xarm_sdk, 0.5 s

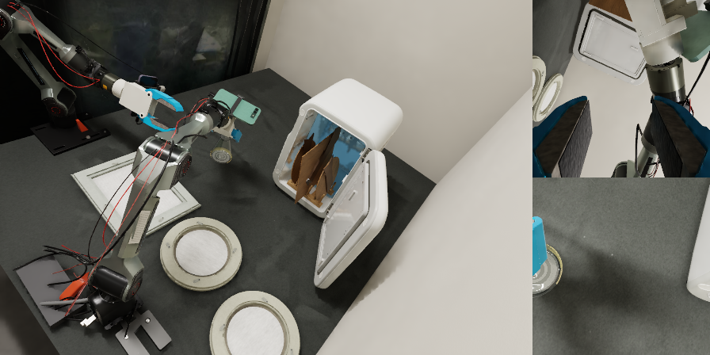R 482 67 122, 48 44 -76, 67 -74 -1, 74. L 269 46 234, 55 -84 -1, 36 22 91, 51. Camera -44 -707 863, 52 50 -69, 83 -50 27
right.set_servo_cartesian([482.5, 66.9, 122.1, -179.5, -40.8, 41.9])
right.set_gripper_position(403)
left.set_servo_cartesian([268.9, 45.9, 233.5, 90.6, 25.1, 33.3])
left.set_gripper_position(279)

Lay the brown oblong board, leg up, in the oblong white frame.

right.set_servo_cartesian([470.3, 55.9, 128.4, -179.7, -39.1, 42.1])
right.set_gripper_position(407)
left.set_servo_cartesian([268.8, 45.9, 233.4, 90.6, 25.1, 33.3])
left.set_gripper_position(272)
